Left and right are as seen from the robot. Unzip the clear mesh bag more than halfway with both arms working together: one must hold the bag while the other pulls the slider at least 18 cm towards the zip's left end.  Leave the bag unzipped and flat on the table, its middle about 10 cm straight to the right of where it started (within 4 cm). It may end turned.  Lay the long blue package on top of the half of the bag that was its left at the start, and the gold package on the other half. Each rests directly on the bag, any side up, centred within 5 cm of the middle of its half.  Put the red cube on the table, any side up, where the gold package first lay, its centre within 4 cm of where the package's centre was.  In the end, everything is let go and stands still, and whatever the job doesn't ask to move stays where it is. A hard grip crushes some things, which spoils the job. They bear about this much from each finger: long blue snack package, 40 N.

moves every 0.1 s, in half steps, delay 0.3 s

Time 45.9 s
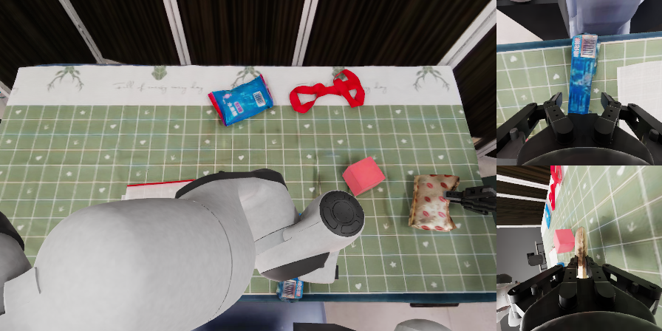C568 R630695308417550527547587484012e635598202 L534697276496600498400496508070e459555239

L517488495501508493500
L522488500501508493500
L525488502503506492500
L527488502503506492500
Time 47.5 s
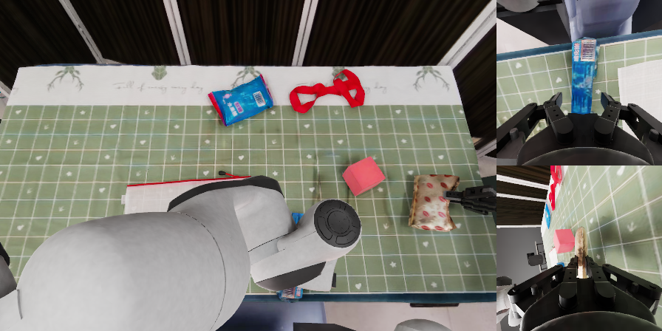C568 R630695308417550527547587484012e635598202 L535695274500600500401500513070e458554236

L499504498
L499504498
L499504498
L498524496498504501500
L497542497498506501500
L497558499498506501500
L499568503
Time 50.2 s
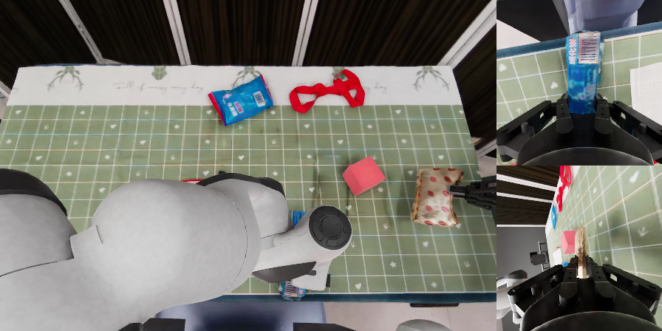C568 R629686311416546528545589488012e634596200 L536706274500600498401501513038e462559245

R391502474490496491490 L403456496502490506490
R391508474490496491490 L397470494502490506490
R393510474489496489490 L399476493502488504490
R398508474489496489490 L404480493502488504490
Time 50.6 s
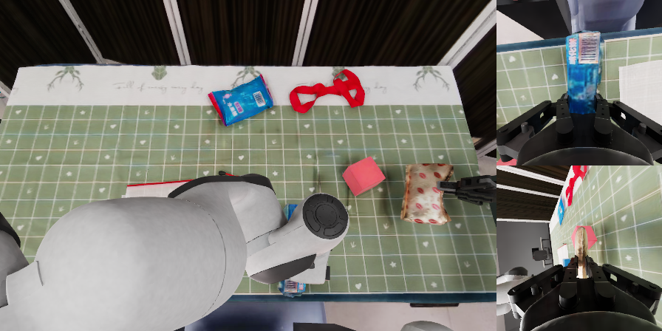C568 R615681310414545524544589491012e632593197 L530698277501600498400501506038e457555238

R397508472489496489490e472456490 L407482496501488502490
R397508472489496489490e473458492 L406484499503488501490
R400508473489496489490 L409484500503488501490
R399512471491496489490 L407484500503488501490
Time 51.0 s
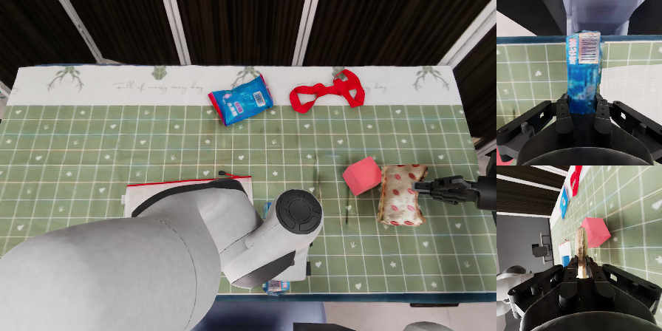C568 R600681309413545521544589493012e631591196 L519697277499600498400499498038e454552232

R399514471491496489490 L406484503503488501490
R401514472491496489490 L408484502504488500490
R401514471491496489490 L406486503504488500490
R399514471491496489490 L405486501504488500490
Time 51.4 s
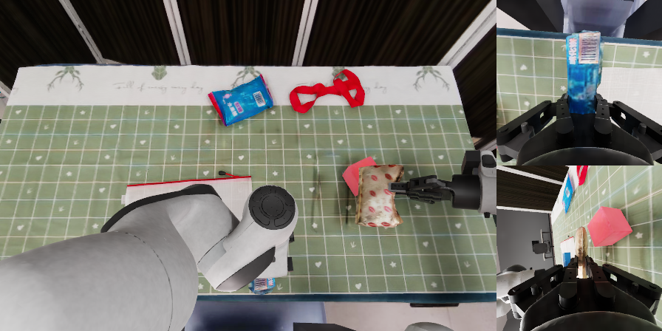C568 R586680308412544517544590494012e630590195 L509697278499600497401499490038e451550227

R401516472491496489490 L407486500504488500490
R400518473489496489490 L407486500504488500490
R398520476488494488490 L407486500504486500490
R399522478490494487490e493478534 L409486500503486501490
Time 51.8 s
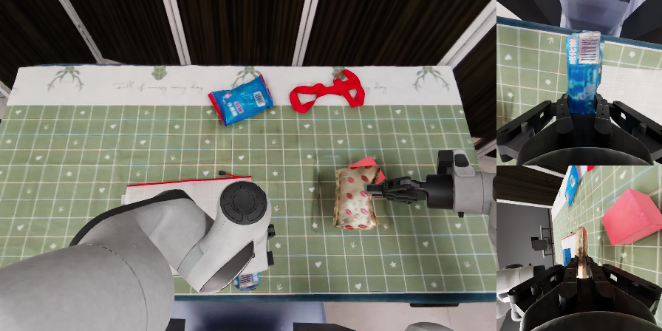C568 R571680307412545515544589496012e630589196 L499697280500600497402499482038e448549223

R400526479490494487490e495482539 L409486500503488501490
R400528479491494489490 L410486499503488501490
R401530477493494490490 L410488499502488499490
R400530479494494492490 L410488497504486498490
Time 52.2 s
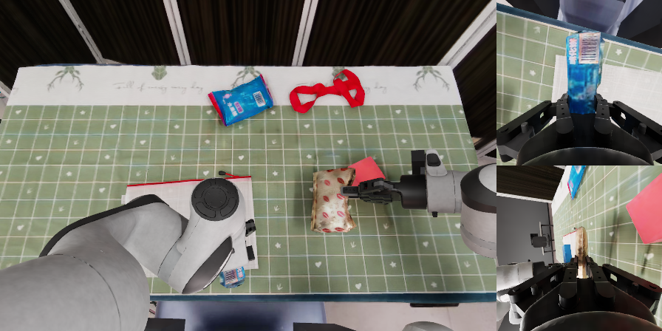C568 R557681305412545511545589497012e630588200 L488697281499600497404499473038e446549219

R398532480494494492490 L410488497504486498490
R396534481495494493490 L410488497504486500490
R398534480496496495490 L413488496503488501490
R398534480497496497490 L413488496502488499490
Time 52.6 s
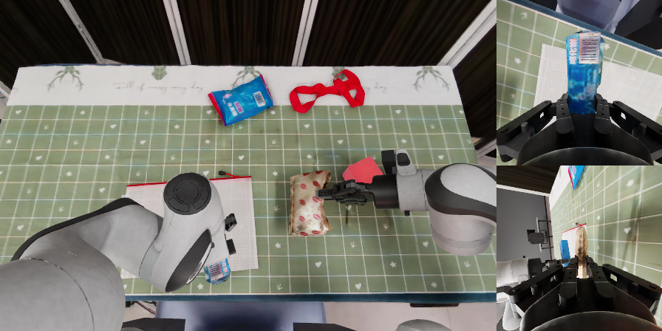C568 R544683304412548506548588498012e631588207 L478697283500600497406499465038e444548217

R396532481495496498490 L412488496502488499490
R400528484 L413488494502488499490
R396526485496498500490 L413490494503488501490
R396526485496498502490 L414490493503488501490
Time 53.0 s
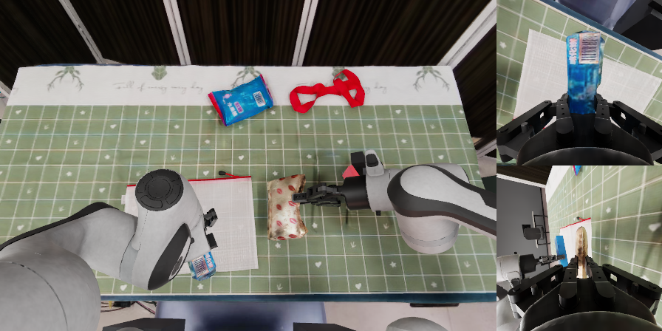C568 R530687302413550502550587500012e631590218 L468697285500600497410499457038e442548215

R398524485496498502490 L416492492503488501490
R397524483496498502490 L419502493503490501490
R398524485496496502490 L423512492503490501490
R401524486 L429520491503492501490
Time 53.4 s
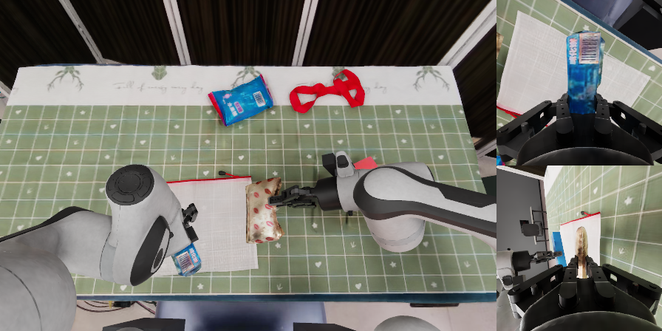C568 R516691302414550498550586502012e630593231 L457697286501600497414499449038e440548214

R408524489496498502490 L445536489
R420524495 L461546486
R434520498496500502490 L477550486
R451524501 L485544485
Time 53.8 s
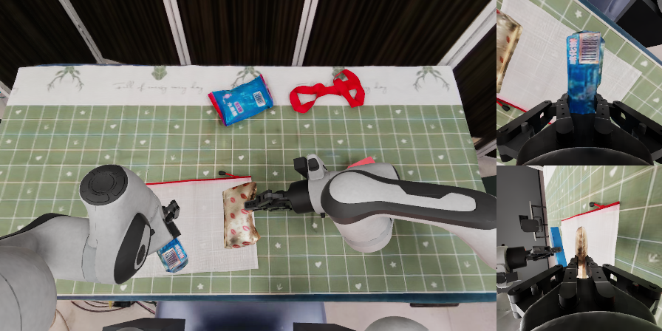C568 R501694299414550495550587504012e627598244 L448698287501600499418500443038e439548216

R466528501 L488536488
R475530502 L489526489
R480526500 L489518494
R485518500 L490510496
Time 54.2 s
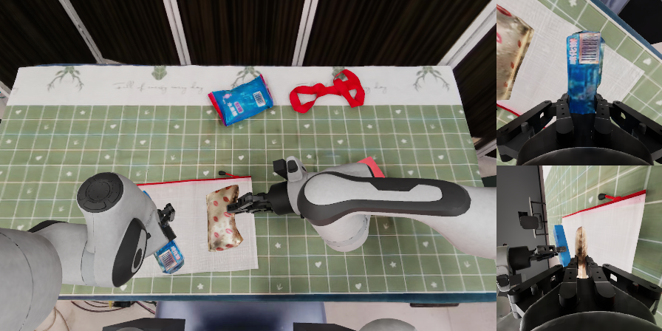C568 R493697299414550492550587504012e624602253 L446705286500600499418500443038e439548224

R489516500 L492508497
R492518501502502499490 L493508499
R494522502 L493510499
R494522501 L493510499
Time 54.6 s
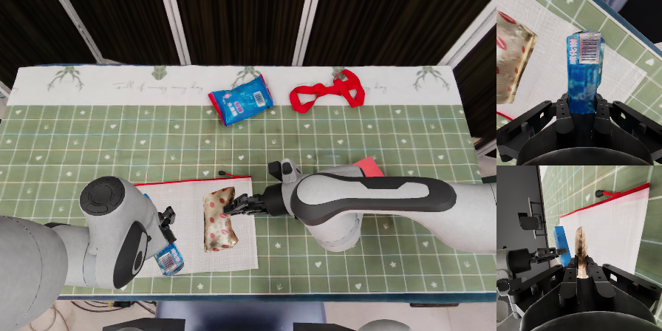C568 R491700299413549492549587502012e623604257 L446707286500600499418500443038e439549228

R494518501 L494508496
R494510501 L495506498
R496508500 L495504498
R496508500 L495504498
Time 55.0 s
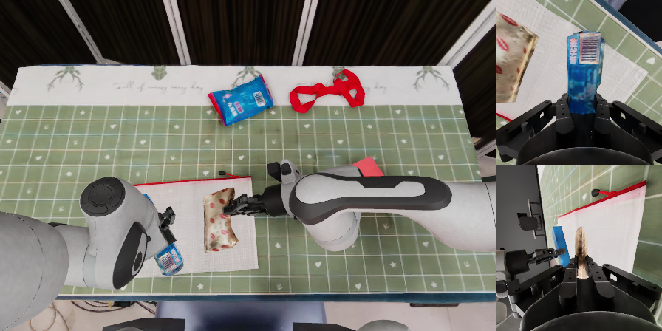C568 R491702299414550492550587502012e622606258 L446708286500600499417500444038e439549229

R496506500504502500522 L495502498500500500526
R496506500504502500522 L497502497500500500526
R497504497502500499522 L499502498500500500526
R498502496502500499511 L501502497500502500519
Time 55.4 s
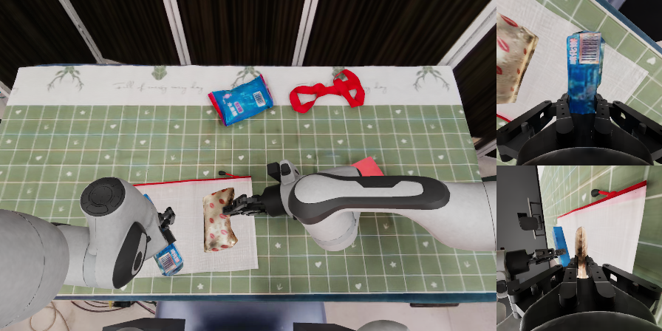C568 R491702299413550492550587502012e622606258 L445708286500600499417500444038e439549230

R500498496e505506496 L501502497500502500507
hold
R503498497
R501496497
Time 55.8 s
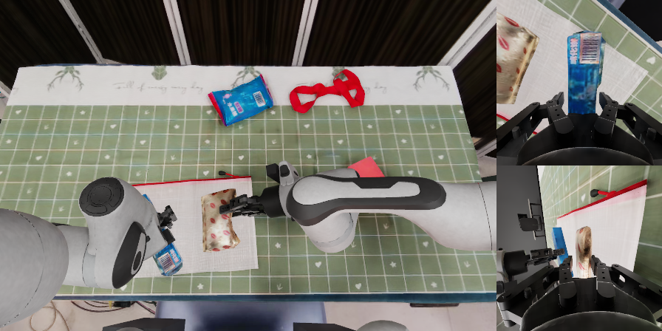C568 R490703299414550493550587503034e622608259 L445708286500600499417500444064e439550230

R503496497
R503496497
R503496497
R504496498
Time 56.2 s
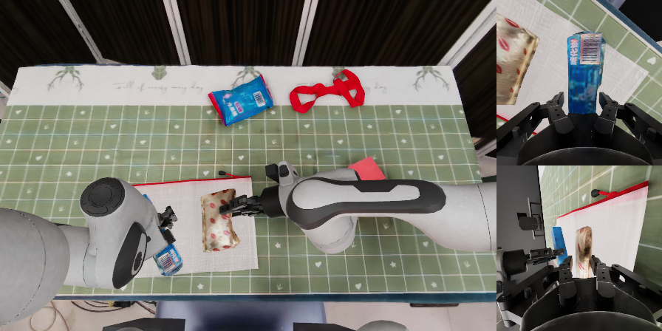C568 R490704299414550493550587504034e623608259 L445708286500600499417500444064e439550230

hold
hold
hold
hold
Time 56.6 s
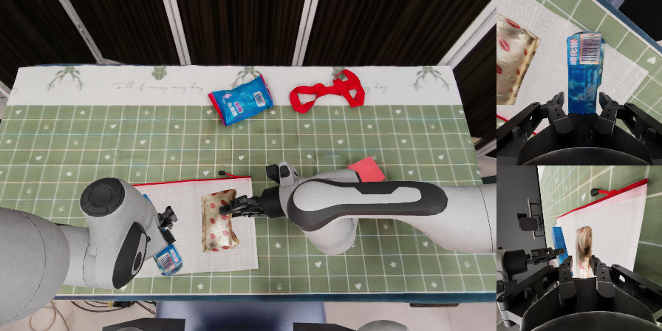C568 R491703299414550494550587503034e623608258 L445708286500600499417500444064e439550230

hold
R514498503 L499486498
R531496502 L499472498
R552494504498500501500 L499448498
R571492503497502499500 L501426497
R572494502486510493500 L509412507501494502500
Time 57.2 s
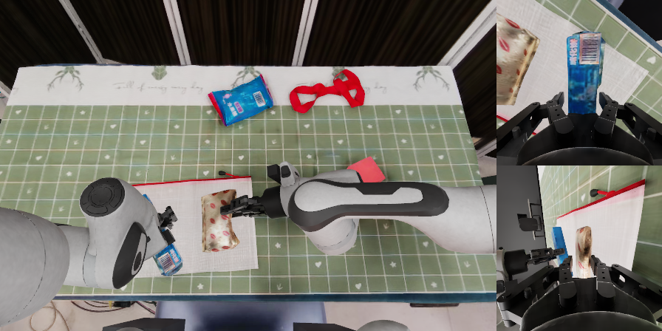C568 R491703299413550494550587503034e624608256 L445708286500600499417500444064e439549229

R567496500477520488500 L520404516503490501500
R557498495470524480500 L537422530503480501495
R548502490464528476500 L552444541502472499495
R546508491462530473500 L562468548502466499492
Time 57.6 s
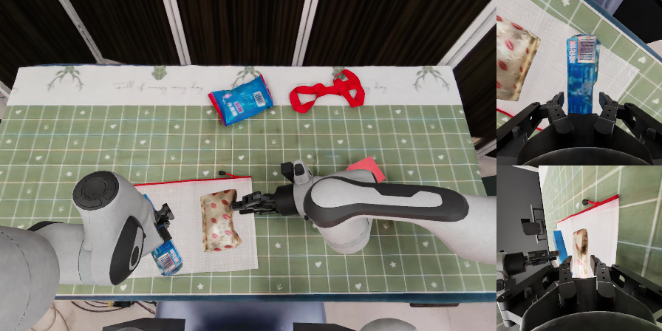C568 R500702302412548498548588495034e628607250 L444701286500600498417499444064e440548220

R546512491461530469500 L568486552499464498500
R549512492461530469500 L568498554497462497494
R551514493461532469500 L567506556495462498500
R552514495461532469500 L564510560492462497494
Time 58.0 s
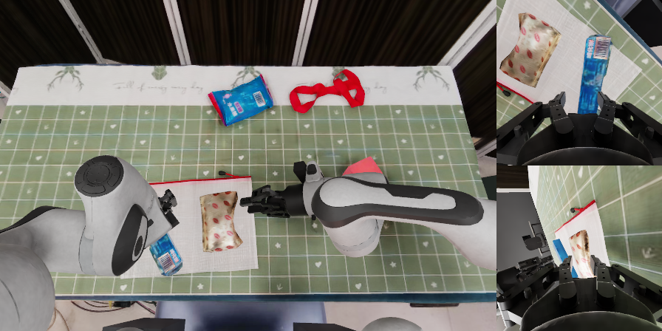C568 R504701302415552503549582471034e628602247 L450694293499600502425501434055e441548214

R551514493461532469500 L562510563493462499500
R551512493461532469500 L560510564493462499493
R551512493461532469500 L560508564494462501500
R552512495463532468500 L559508562494462501493
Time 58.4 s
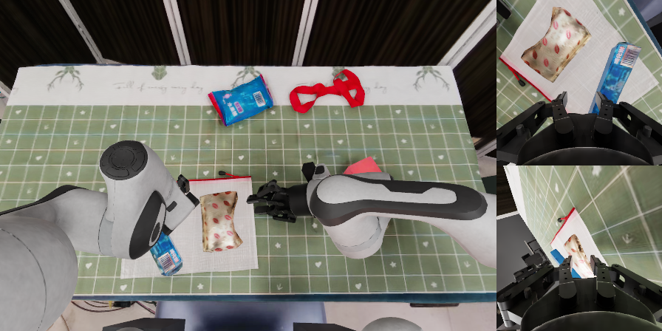C568 R509701303420559506548570447034e624592246 L459695300501600502438502422049e442549222

R552512495463532468500 L559506562494462501500
R550512496461532469500 L559506562494462501493
R548512495461532469500 L559504562494462501500
R545510494459532470500 L559504562496462502493
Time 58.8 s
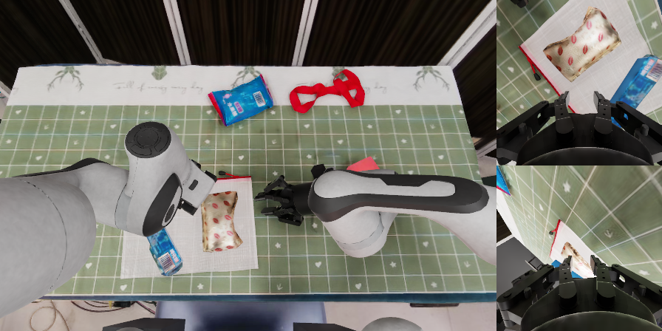C568 R514701303426567508542554427034e617583245 L466696309501600501452501412042e442550232

R546508496459532470500 L562504563496462502500
R546506500461532469500 L563504560496464502494
R544502507463530470500 L557504558494466502500
R536500509472522475500 L541504546495474504500
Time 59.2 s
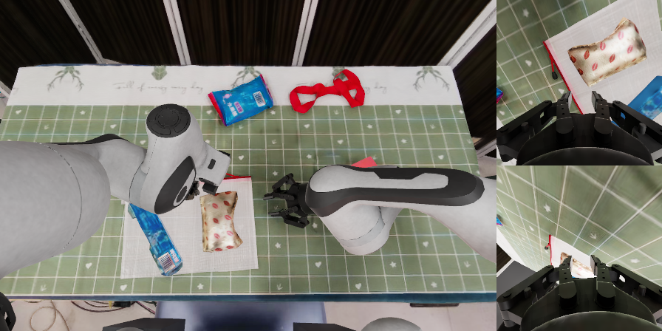C568 R519702303433574506531535411034e609573244 L474697317502600501469502405035e442553241

R531496511477518477500 L530510539495474504495
R528496510481516480500 L522514532497474503495
R525496509481516482500 L518516527498474505500
R524496510482514484500 L517514525498478505500
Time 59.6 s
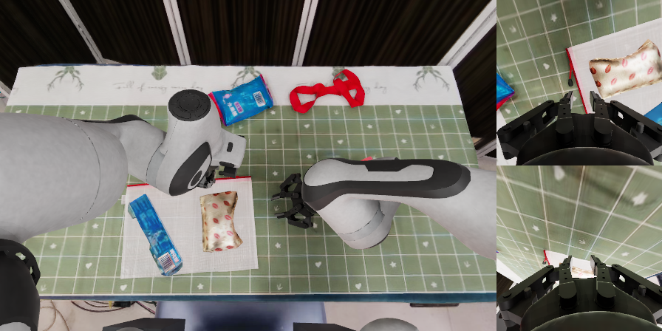C568 R523703303440580502520518404034e599565243 L481698323503600500482501402032e442556248

R522496510486512487500 L516510522498482505500
R520496511488510488500 L512510519498484505500
R518494512490510487500 L509510516500486504500
R518494512488510488500 L505512513500486504500
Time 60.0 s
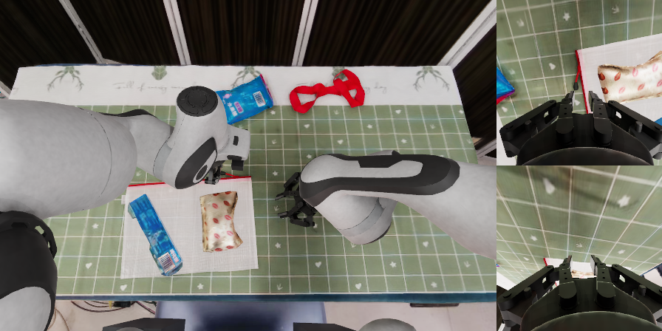C568 R525703302444583499514508401034e592562243 L484701326503600499491500400027e443558252

R516494513488510488500 L505514513500486504500
R514492512491508489500 L505508513500488504500
R512490512495504489500 L505504513502492504500
R509490511499502492500 L505498513502494506500
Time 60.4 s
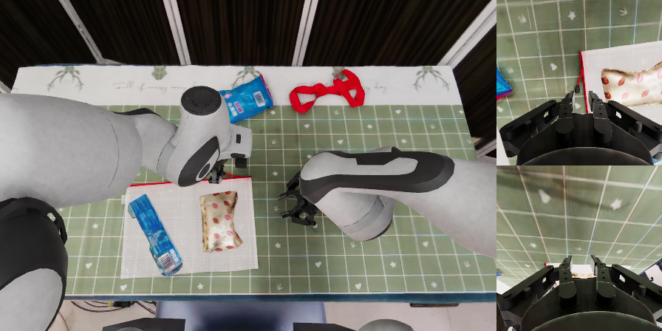C568 R527703303446584497508502400034e589560243 L484703326503600498497498400027e443560255

R507490510499500492500 L504494514502496506500
R506490508499500494500 L505494513502496506500
R507492510499500494500 L505492513502496504500
R508492509501500493500 L504494509
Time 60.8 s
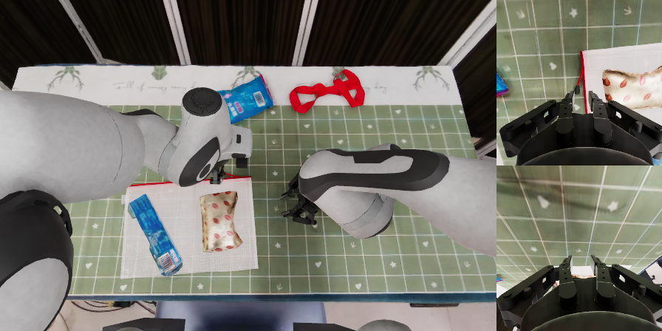C568 R528703303447585497506500400034e586559243 L484704326503600498498498400027e444560256

R511496506502498495500 L502496504
R510498502 L498500501
R506502499
R503504497
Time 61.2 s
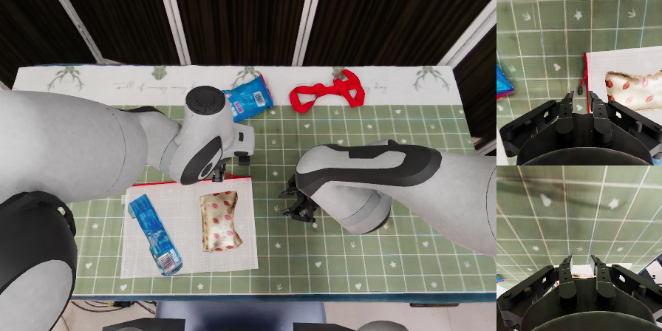C568 R528702304449586496506500400034e583558242 L485703328502600500500500400027e444560256

R498504496
R497502497
R494502496
R494502496
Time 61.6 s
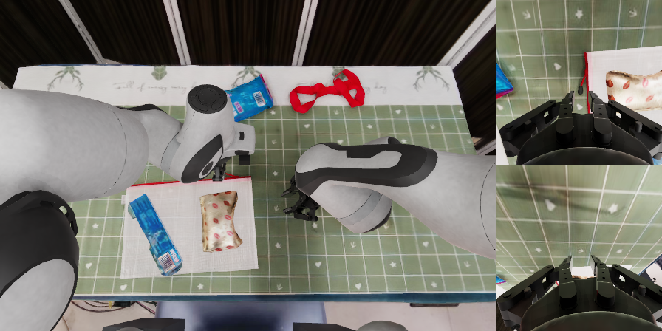C568 R529702305451587497507500400034e580557241 L485704328501600499500499400027e445560256

R495502498
R495502498
R495502498
R495502498
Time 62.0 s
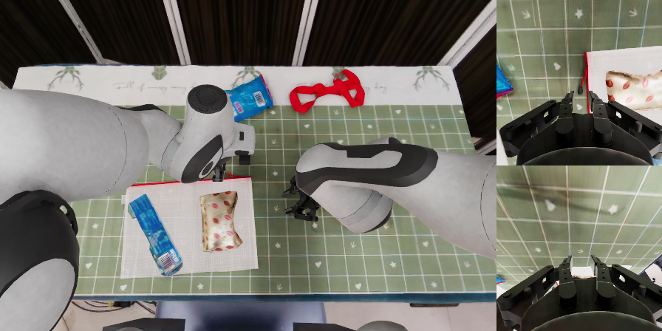C568 R529702304451587496507500400034e581557242 L485704328501600499500499400027e445561256

R496502500
R496500502
hold
hold
R500500504
